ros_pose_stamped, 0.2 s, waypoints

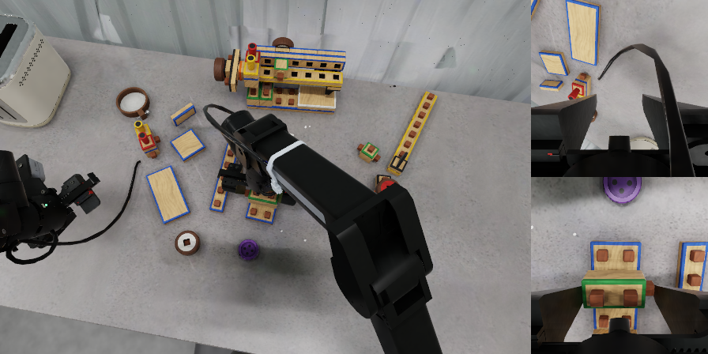R 370 26 59, -1 0 -100, 15 99 0, 74. L 281 333 179, 41 -1 -91, -60 75 -28, 50. Camera 134 1 757, 37 3 -93, 8 -100 0
right_pose: {position: {x: 0.3698, y: 0.0256, z: 0.0591}, orientation: {x: -0.073, y: -0.997, z: 0.000, w: 0.004}}
right_gripper: {position: 0.0742}
left_pose: {position: {x: 0.2808, y: 0.3329, z: 0.1790}, orientation: {x: -0.343, y: 0.916, z: -0.080, w: 0.192}}
left_gripper: {position: 0.0499}

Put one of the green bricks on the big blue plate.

right_pose: {position: {x: 0.3726, y: 0.0255, z: 0.0588}, orientation: {x: -0.083, y: -0.997, z: 0.001, w: -0.002}}
right_gripper: {position: 0.0338}
left_pose: {position: {x: 0.2810, y: 0.3328, z: 0.1791}, orientation: {x: -0.343, y: 0.916, z: -0.079, w: 0.192}}
left_gripper: {position: 0.0505}
